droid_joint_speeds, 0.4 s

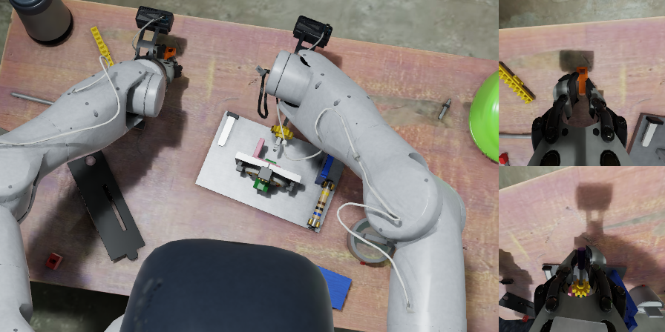R joints 0 -92 -43 -45 66 42 22, 547 -65 83, 27 -4 -96, -21 -98 -2, 14. L joints 19 -65 15 -54 -14 23 -16, 576 221 37, 53 -3 -85, -6 -100 0, 11. Camera 181 -15 1303, 15 2 -99, 15 -99 0

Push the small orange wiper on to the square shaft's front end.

[0.00, 0.04, 0.03, -0.11, 0.03, 0.04, -0.10, 1.00, -0.25, 0.22, 0.24, -0.41, 0.29, -0.35, -0.20, 1.00]
